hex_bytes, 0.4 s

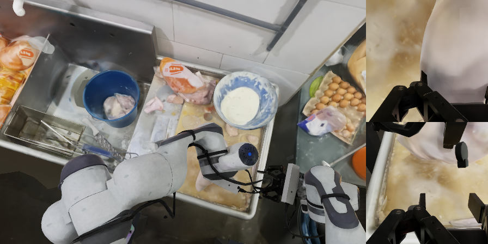R 300 1101 100, -73 64 21, 28 0 96, 60. L 139 1131 173, -16 98 7, -89 -17 41, 63. Camera 1518, 0 95 30, 100 0 0

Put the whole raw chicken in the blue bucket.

8008008008008008005187FC8087FD8017FB7F9C2C
